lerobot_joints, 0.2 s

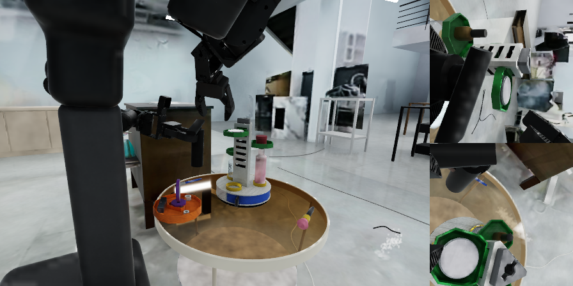R joints -34 -51 47 -133 -103 60 -45, 328 -50 311, 32 47 -82, 68 -72 -15, 71. L joints 32 22 -12 -108 4 -12 -26, 313 65 223, 67 -72 -20, -73 -68 1, 48. Camera -2 -698 377, 44 87 -21, 89 -45 1
{"right_j1.pos": -33.5, "right_j2.pos": -51.2, "right_j3.pos": 47.0, "right_j4.pos": -132.7, "right_j5.pos": -103.3, "right_j6.pos": 59.8, "right_j7.pos": -44.7, "right_grip.pos": 75, "left_j1.pos": 31.7, "left_j2.pos": 21.7, "left_j3.pos": -12.3, "left_j4.pos": -107.6, "left_j5.pos": 4.3, "left_j6.pos": -11.8, "left_j7.pos": -25.9, "left_grip.pos": 50}

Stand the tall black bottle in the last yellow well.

{"right_j1.pos": -25.8, "right_j2.pos": -55.8, "right_j3.pos": 45.6, "right_j4.pos": -138.1, "right_j5.pos": -90.2, "right_j6.pos": 54.4, "right_j7.pos": -30.1, "right_grip.pos": 76, "left_j1.pos": 31.7, "left_j2.pos": 21.7, "left_j3.pos": -12.3, "left_j4.pos": -107.6, "left_j5.pos": 4.3, "left_j6.pos": -11.8, "left_j7.pos": -25.9, "left_grip.pos": 34}
